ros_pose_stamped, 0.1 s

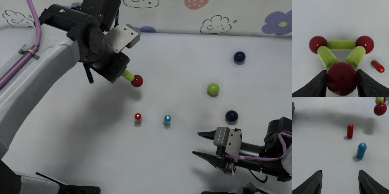R 145 -121 97, 26 89 -37, 96 -28 0, 43. L 320 100 157, 19 -15 -97, -58 -81 2, 35. Camera 48 1 721, 33 3 -94, 4 -100 -2
right_pose: {position: {x: 0.1454, y: -0.1214, z: 0.0972}, orientation: {x: -0.661, y: -0.497, z: -0.450, w: 0.337}}
right_gripper: {position: 0.0431}
left_pose: {position: {x: 0.3204, y: 0.1005, z: 0.1575}, orientation: {x: 0.945, y: -0.302, z: 0.115, w: 0.045}}
left_gripper: {position: 0.0349}

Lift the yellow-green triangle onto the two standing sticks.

right_pose: {position: {x: 0.1454, y: -0.1214, z: 0.0972}, orientation: {x: -0.661, y: -0.496, z: -0.449, w: 0.338}}
right_gripper: {position: 0.0441}
left_pose: {position: {x: 0.2915, y: 0.0779, z: 0.1883}, orientation: {x: 0.975, y: -0.204, z: 0.084, w: 0.027}}
left_gripper: {position: 0.0000}
